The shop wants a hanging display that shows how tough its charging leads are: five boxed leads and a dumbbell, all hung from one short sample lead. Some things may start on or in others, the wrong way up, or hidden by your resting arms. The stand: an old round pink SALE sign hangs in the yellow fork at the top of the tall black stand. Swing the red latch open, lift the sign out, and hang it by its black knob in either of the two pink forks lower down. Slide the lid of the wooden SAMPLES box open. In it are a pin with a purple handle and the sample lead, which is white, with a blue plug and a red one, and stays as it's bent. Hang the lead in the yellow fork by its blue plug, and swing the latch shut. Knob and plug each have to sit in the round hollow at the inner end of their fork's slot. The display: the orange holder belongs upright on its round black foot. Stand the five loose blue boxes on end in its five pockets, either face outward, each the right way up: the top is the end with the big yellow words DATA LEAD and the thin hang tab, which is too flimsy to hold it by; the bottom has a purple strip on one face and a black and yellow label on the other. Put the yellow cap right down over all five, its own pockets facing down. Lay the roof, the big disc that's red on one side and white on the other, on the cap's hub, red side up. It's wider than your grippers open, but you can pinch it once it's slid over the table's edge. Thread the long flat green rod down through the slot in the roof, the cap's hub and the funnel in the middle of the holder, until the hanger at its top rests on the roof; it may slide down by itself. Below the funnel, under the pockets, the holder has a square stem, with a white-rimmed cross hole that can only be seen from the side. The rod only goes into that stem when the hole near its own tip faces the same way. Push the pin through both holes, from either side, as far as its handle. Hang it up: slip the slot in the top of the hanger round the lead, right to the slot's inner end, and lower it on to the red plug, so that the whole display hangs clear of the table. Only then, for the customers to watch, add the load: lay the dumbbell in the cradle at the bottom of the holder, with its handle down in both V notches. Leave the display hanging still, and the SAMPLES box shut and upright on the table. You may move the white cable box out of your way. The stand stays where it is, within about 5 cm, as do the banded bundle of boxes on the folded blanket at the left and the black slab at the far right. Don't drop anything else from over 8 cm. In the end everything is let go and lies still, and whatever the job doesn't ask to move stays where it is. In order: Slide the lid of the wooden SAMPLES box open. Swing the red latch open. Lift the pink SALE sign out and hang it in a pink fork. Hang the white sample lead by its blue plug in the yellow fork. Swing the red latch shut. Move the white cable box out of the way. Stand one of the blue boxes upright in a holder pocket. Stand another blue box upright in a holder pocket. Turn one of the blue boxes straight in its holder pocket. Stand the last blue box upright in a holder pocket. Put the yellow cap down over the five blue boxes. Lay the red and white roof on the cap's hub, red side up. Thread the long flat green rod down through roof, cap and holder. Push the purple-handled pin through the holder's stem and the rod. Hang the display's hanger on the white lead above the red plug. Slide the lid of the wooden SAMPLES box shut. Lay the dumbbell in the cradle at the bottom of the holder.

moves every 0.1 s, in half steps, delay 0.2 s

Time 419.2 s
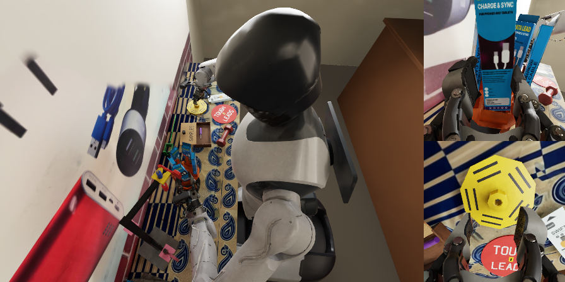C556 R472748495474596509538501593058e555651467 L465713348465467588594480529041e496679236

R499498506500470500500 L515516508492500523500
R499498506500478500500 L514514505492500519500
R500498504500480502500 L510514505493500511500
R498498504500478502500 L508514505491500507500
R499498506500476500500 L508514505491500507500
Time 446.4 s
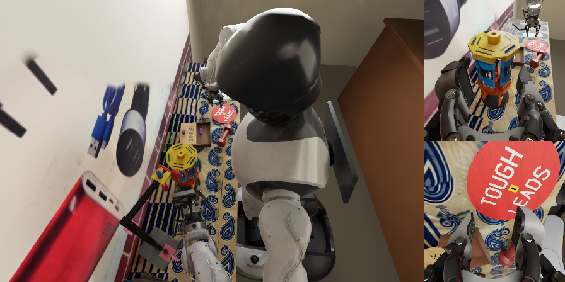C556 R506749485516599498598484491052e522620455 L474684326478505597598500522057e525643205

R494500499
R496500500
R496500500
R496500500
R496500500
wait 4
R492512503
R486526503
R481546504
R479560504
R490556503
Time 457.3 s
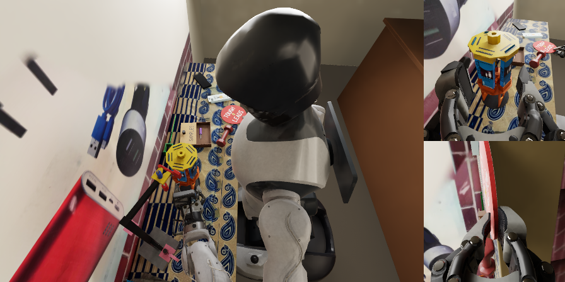C556 R547765475414521546518598490008e611686404 L474684326478505597598500522057e525643205

R500502500500500500493
R500496500
R500490500500500502493
R498474500503500508493
R496462502505500511493e497510472
R494454503507500513495e495510465
R493446505509502515500
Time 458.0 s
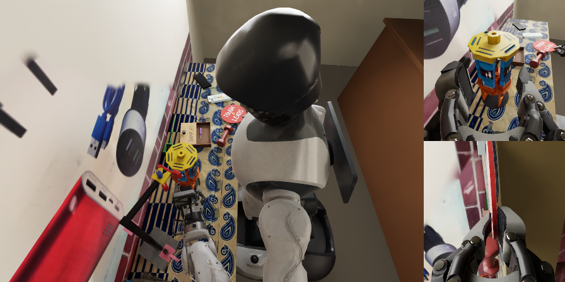C556 R546761475412516546514599492005e612686402 L474684326478505597598500522057e525643205

R490440503508500517500
R486438499509496515500
R478436484505488511496e503496470
R467432470501482506496e507488469
R456428455500474504496
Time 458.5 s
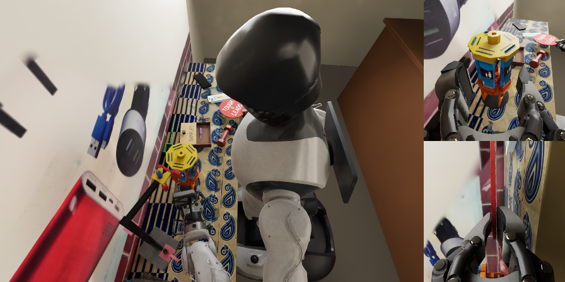C556 R542747474409503542502600498005e613685397 L474684326478505597598500522057e525643205

R446430440498466502496
R441436430500462500496
R437440425502460500496
R435442423500460502496e513476511
R435442423500460502496e510478517
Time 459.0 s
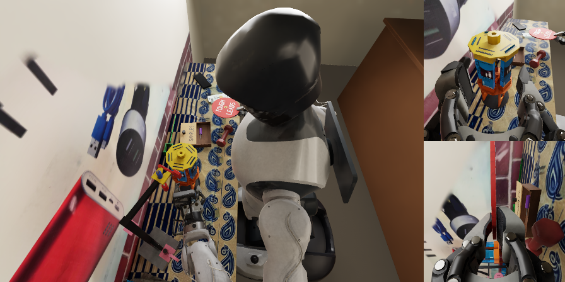C556 R529731460401501516501600498005e616678396 L474684326478505597598500522057e525643205

R437436427500462502496
R437434427500462502496
R437432427500460504496
R439432429498460504496
R441430430500460504496
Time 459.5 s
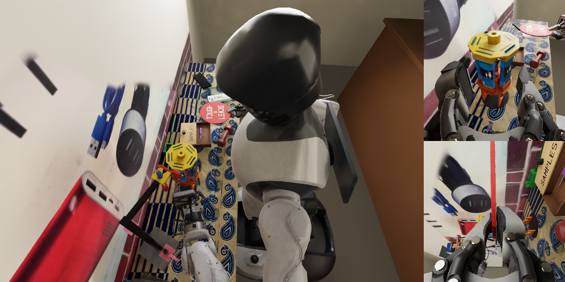C556 R514716442401499483500600496005e619673403 L474684326478505597598500522057e525643205

R443428428502460502496
R443428428502460502496e490480575
R443428426502458504496e482482583
R444432422502458502496
R446432420502458502496
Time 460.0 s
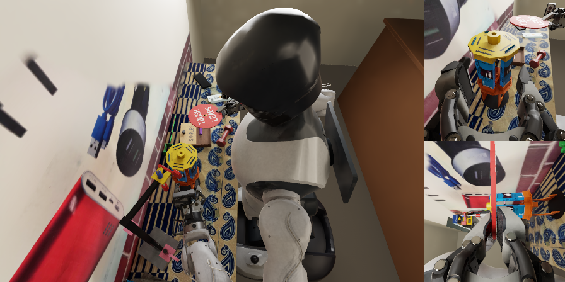C556 R500699425412497452500600495005e616670417 L474684326478505597598500522057e525643205

R446430420502458502496
R446432418502460502496
R451446425502464504496
R459456431502468504496e433494584
R464466440502472502496e432488577
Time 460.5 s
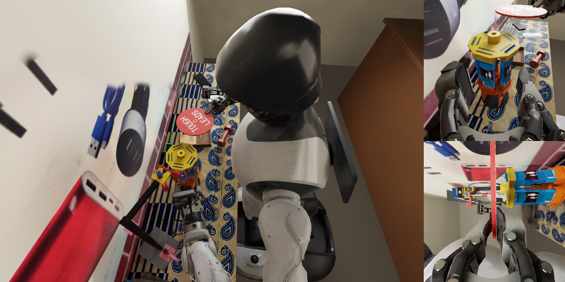C556 R487684407433497426500600496005e605669437 L474684326478505597598500522057e525643205

R466474434502470500496
R467478432502470500496
R468482436502472502496
R466494436502472502496
R465504432502470500496
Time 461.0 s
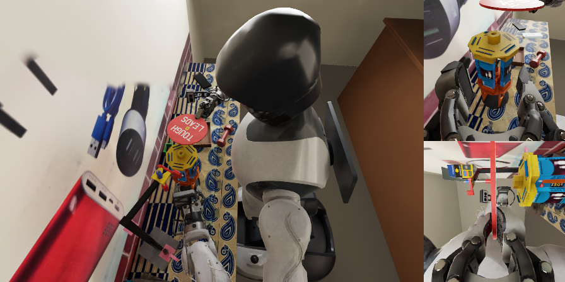C556 R478677392451497413499600497005e586666455 L474684326478505597598500522057e525643205

R472508439504472498496e375424560
R477518449506476499496e377410544
R482530458506478499496
R488534463504480496496
R489528471504484496496
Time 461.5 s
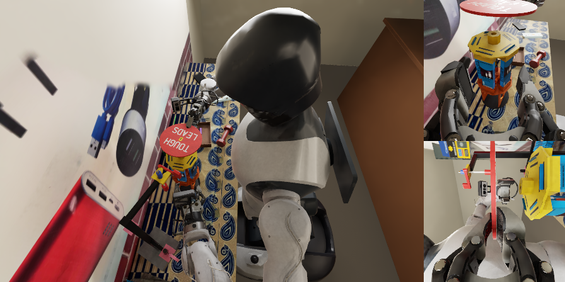C556 R471678379470496405498600497005e560653466 L474684326478505597598500522057e525643205

R496520481504490496496
R497518488504494496496
R497516490502494498496
R495518489
R497518490500494498496
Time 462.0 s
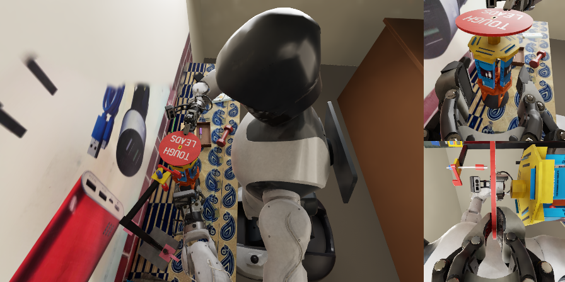C556 R469682375478499402500600499005e544643467 L474684326478505597598500522057e525643205

R497516490
R499512492
R498508496
R498508500
R498506500
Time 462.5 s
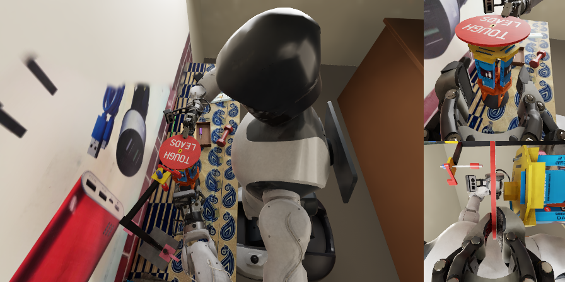C556 R468685373480499402500600499005e538641466 L474684326478505597598500522057e525643205

hold
hold
hold
R500502500502498500496
hold
R500506502502496500496
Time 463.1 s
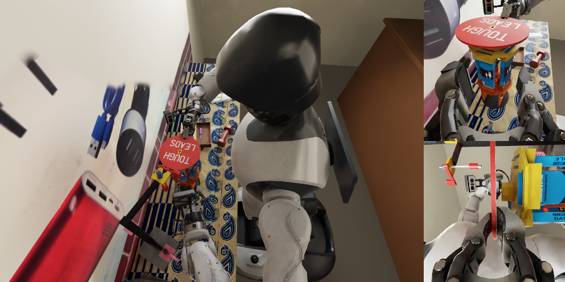C556 R468686373481500402500600499005e537640466 L474684326478505597598500522057e525643205

R500508504502494500496
R500510504
R500510502504496500496
R502508502
R500508500
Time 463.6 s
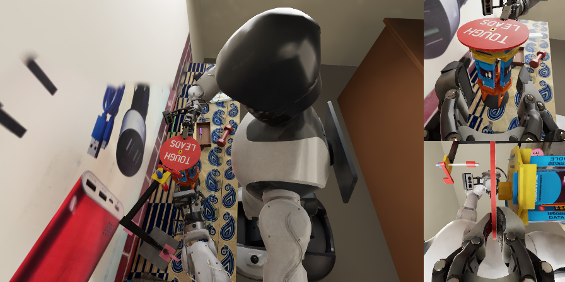C556 R468688374484501401500600501005e535640465 L474684326478505597598500522057e525643205

R500506500
R502504500
hold
hold
hold
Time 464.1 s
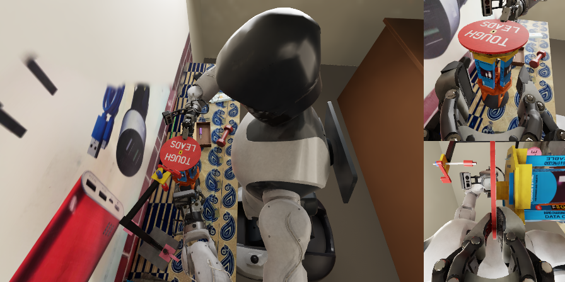C556 R468688374485502401500600502005e534640465 L474684326478505597598500522057e525643205

hold
R502502500500500500516
R500502500500500500516
R503502512500500500513
R504500524
R504500543
R504498555
R503502553502502500500
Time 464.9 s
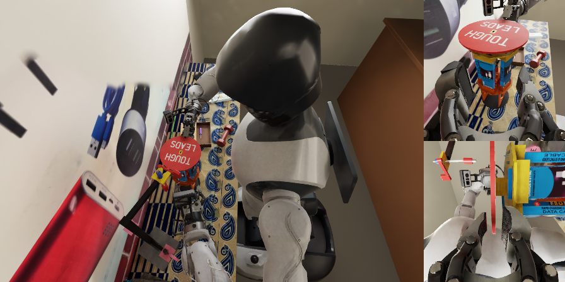C556 R469689378486502401499600502019e537640466 L474684326478505597598500522057e525643205

R500504544506500503500
R499510530513494509500
R496514524519492514500
R494518519524488517500e496498500
R494520519528486519500
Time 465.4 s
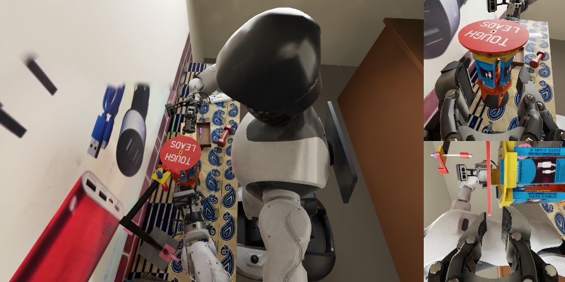C556 R470691388489510401494599510019e541642467 L474684326478505597598500522057e525643205

R494520519530486519500
R498522520530486519500
R496518520530488521500
R494520519530488519500
R494520519528486519500
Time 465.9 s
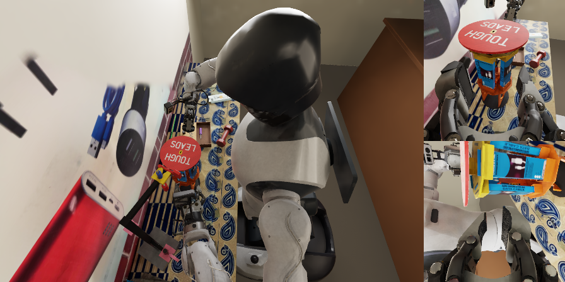C556 R470698394497535406475590535019e540640466 L474684326478505597598500522057e525643205

R492522517528484521500
R490526519528484521500
R490528519528484519500e490498497
R488530521528482519500e486498497
R488534521526482519500
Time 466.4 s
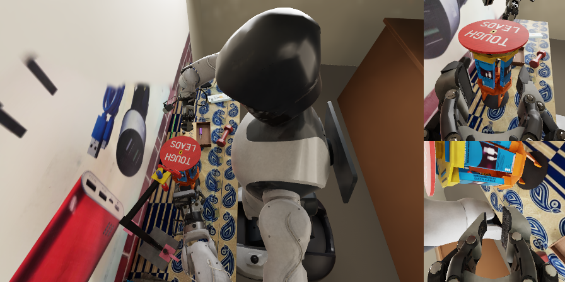C556 R468705399501559419455573552019e539638466 L474684326478505597598500522057e525643205

R486538523528482519500
R484542522528482517500
R479542524528482519500
R479544526528482519500
R477542526526482519500
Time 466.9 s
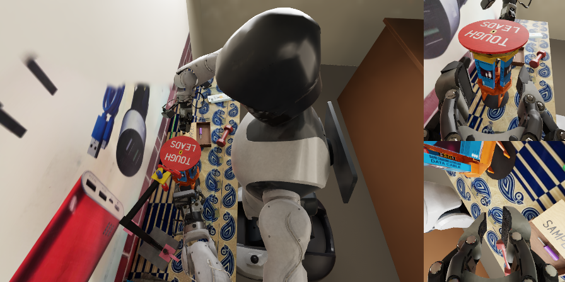C556 R464716406501578437436549559019e535636465 L474684326478505597598500522057e525643205

R477540526526482519500
R477538526526482519500
R477534524526480519500
R480534520524480519500
R478532518524480519500e486510497
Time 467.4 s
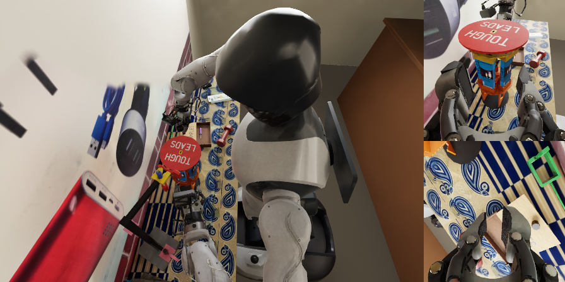C556 R458726414494590458420521556019e530635463 L474684326478505597598500522057e525643205

R480534518524478517500
R478534514524478517500
R478536516526478517500
R478538514526478517500
R478542514524478517500
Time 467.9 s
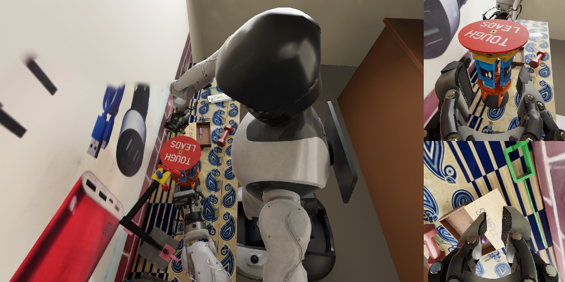C556 R451734420484596478409495542019e526637462 L474684326478505597598500522057e525643205

R481546512525478515500
R480544516525480513500
R480538514521482510500
R484530515517486510500e484518494
R487526513513490507500e490518497
